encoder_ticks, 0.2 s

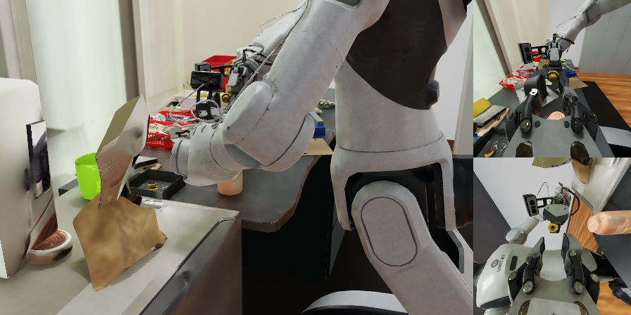R joints -1 -41 -29 -90 76 -31 52, 336 -34 238, -17 98 -9, 1 -9 -100, 34. L joints 63 -47 -30 -91 66 -32 44, 330 19 230, 18 -95 25, -98 -18 0, 21. Camera -169 1136 543, 36 -86 -35, -92 -39 -1
2033,1583,1722,1019,2911,1699,2635,34,2767,1512,1702,1015,2799,1687,2552,21

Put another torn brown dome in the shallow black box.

2033,1583,1722,1019,2911,1699,2635,34,2763,1494,1706,1030,2809,1685,2565,9
